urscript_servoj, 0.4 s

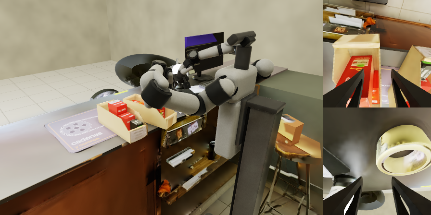R joints 41 142 62 -108 -8 -26 -50, 534 -258 88, 41 -16 -90, 35 94 0, 49. L joints 42 117 90 -142 24 -29 -84, 312 126 134, 14 2 -99, -11 99 0, 45. Camera -430 939 615, 62 -67 -41, -73 -68 0
servoj([0.7179, 2.4830, 1.0876, -1.8848, -0.1437, -0.4511, -0.8738]) # right
rq_move(115) # right
servoj([0.7400, 2.0401, 1.5737, -2.4777, 0.4217, -0.5116, -1.4615]) # left
rq_move(128) # left

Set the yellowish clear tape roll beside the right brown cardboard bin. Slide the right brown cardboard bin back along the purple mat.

servoj([0.7134, 2.5157, 1.0578, -1.8750, -0.1355, -0.4449, -0.8426]) # right
rq_move(116) # right
servoj([0.7287, 2.0381, 1.5631, -2.4839, 0.4201, -0.5095, -1.4568]) # left
rq_move(129) # left
